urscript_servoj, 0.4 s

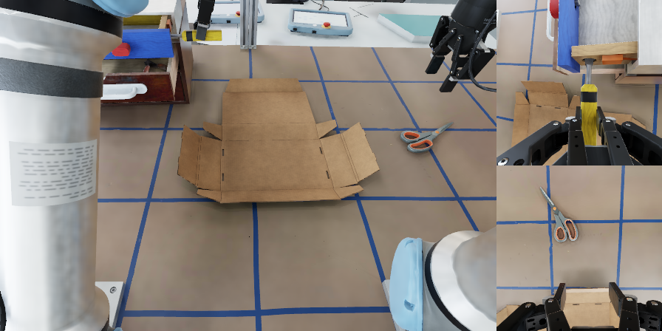R joints 73 -100 113 -104 -90 72, 437 -370 242, 0 0 -100, -100 -2 0, 60. L joints -105 -125 -54 -107 100 -110, 613 120 245, -24 24 -94, 97 7 -23, 22. Camera -78 32 577, 65 -3 -76, -2 -100 2
servoj([1.2701, -1.7525, 1.9638, -1.8107, -1.5682, 1.2543]) # right
rq_move(80) # right
servoj([-1.8344, -2.1813, -0.9449, -1.8748, 1.7516, -1.9213]) # left
rq_move(190) # left

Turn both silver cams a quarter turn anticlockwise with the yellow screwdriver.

rq_move(79) # right
servoj([-1.8765, -1.9853, -1.3039, -1.4337, 1.8535, -1.9723]) # left
rq_move(254) # left
